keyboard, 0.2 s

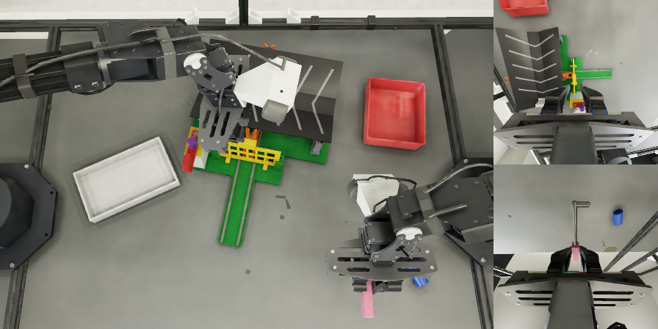R 189 677 9, 1 93 -37, 100 -1 0, 15. L -12 620 257, 28 95 -10, -22 -3 -97, 29. Camera 780, 0 95 30, 100 0 0

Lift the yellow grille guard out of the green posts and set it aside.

R> x15 L> d2 f6
